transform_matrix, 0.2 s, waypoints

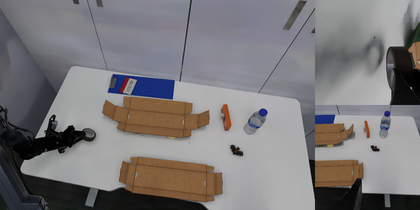R 97 -299 374, 78 5 -62, 7 -100 1, 100. L 339 377 59, 59 -51 -62, 48 -40 78, 18. Camera 17 -16 958, 51 10 -85, 19 -98 0
right matrix: 0.617 0.066 0.784 0.097 0.047 -0.998 0.047 -0.299 0.786 0.008 -0.619 0.374; gripper: 0.100
left matrix: 0.652 0.479 0.588 0.339 0.758 -0.400 -0.515 0.377 -0.011 0.781 -0.624 0.059; gripper: 0.018

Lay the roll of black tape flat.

left matrix: 0.658 0.459 0.597 0.341 0.753 -0.396 -0.525 0.375 -0.005 0.795 -0.607 0.053; gripper: 0.015
